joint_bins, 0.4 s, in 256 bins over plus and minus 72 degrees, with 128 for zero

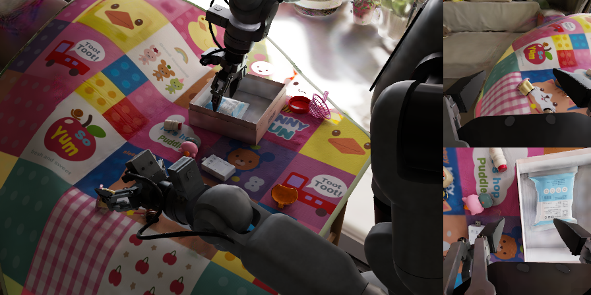R joints 25 48 -82 86 144 -33 46, 547 -192 96, 19 6 -98, 0 -100 -6, 76. L joints 76 -81 -31 -115 -7 24 5, 537 222 181, 95 -12 -28, -12 -99 1, 98. Camera -70 773 959, 41 -63 -66, -84 -54 0

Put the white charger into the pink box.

126 151 130 122 157 138 151 182 128 128 128 128 128 128 128 255
